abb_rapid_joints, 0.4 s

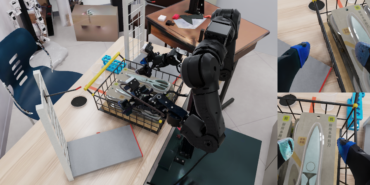R joints -11 -2 -18 112 -9 -8 -44, 321 -63 197, 83 10 -55, 13 -99 1, 63. L joints 30 -25 -5 127 -26 -4 35, 267 157 214, 82 -25 -52, -28 -96 2, 65. Camera -96 742 965, 32 -62 -72, -89 -46 0
T_ROB_R: MoveAbsJ [-10.8,-1.5,-18.1,112.5,-9.1,-8.4,-44.4], vmax, fine, tool0;
T_ROB_R: g_MoveTo 63.3;
T_ROB_L: MoveAbsJ [30.4,-25.4,-5.4,126.7,-26.0,-4.2,34.8], vmax, fine, tool0;
T_ROB_L: g_MoveTo 65.2;

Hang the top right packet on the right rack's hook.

T_ROB_R: MoveAbsJ [-3.0,-4.5,-21.4,105.0,-11.1,-16.8,-50.9], vmax, fine, tool0;
T_ROB_R: g_MoveTo 62.6;
T_ROB_L: MoveAbsJ [14.8,-21.1,1.6,122.0,-19.8,6.7,48.6], vmax, fine, tool0;
T_ROB_L: g_MoveTo 64.0;
